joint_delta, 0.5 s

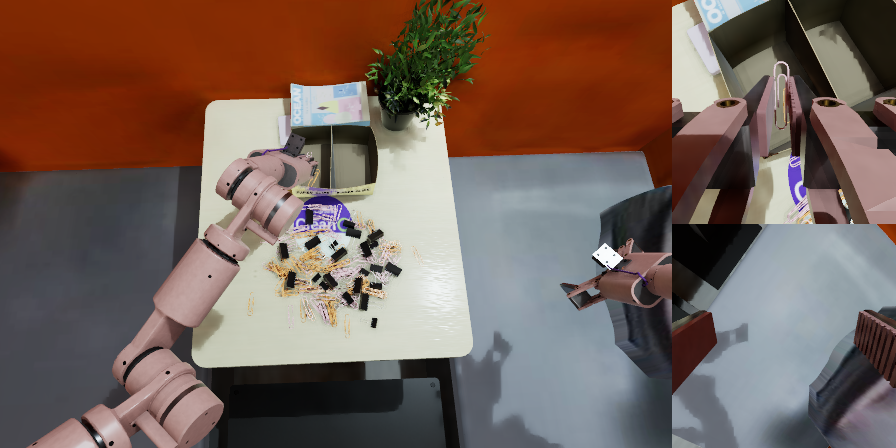R joints -73 54 121 -128 55 135 -16, 394 -438 127, 30 2 -95, 60 -78 17, 81. L joints -151 -124 86 -44 20 70 -13, 632 53 115, 50 -25 -83, -44 -90 0, 9. Camera 207 23 943, 33 -3 -94, -3 -100 2

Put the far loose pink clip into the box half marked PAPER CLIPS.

L498497502535506469484499
